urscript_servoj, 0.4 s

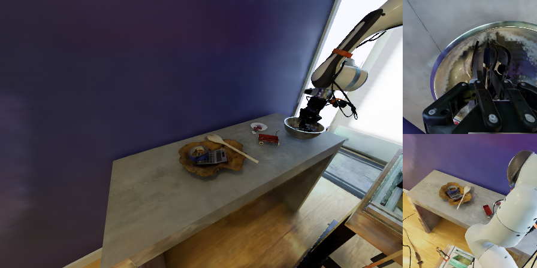R joints -32 20 17 -148 24 169 -101, 425 -103 59, 8 16 -98, -88 48 1, 22. Camera 135 744 445, 74 -42 -53, -51 -86 -3
servoj([-0.5626, 0.3472, 0.2931, -2.5789, 0.4179, 2.9449, -1.7541])
rq_move(191)

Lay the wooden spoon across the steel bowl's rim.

servoj([-0.5249, 0.1474, 0.2749, -2.6297, 0.3866, 2.8166, -1.6201])
rq_move(189)
